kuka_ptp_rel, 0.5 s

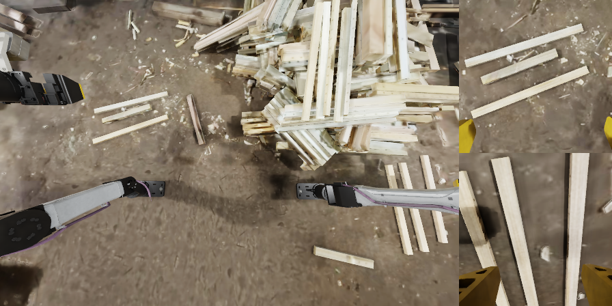R joints -85 125 123 -84 -1 -82, 44 -831 143, 2 -6 -100, -5 -100 6, 62. L joints 13 77 98 -83 5 12, 278 453 302, 47 2 -88, 1 -100 -2, 94. Camera 72 1 606, 16 1 -99, 1 -100 -1

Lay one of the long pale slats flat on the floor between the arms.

R: PTP_REL {A1 -3.75, A2 9.38, A3 10.79, A4 -0.30, A5 0.45, A6 -4.22}
R: GRIP(61.7)
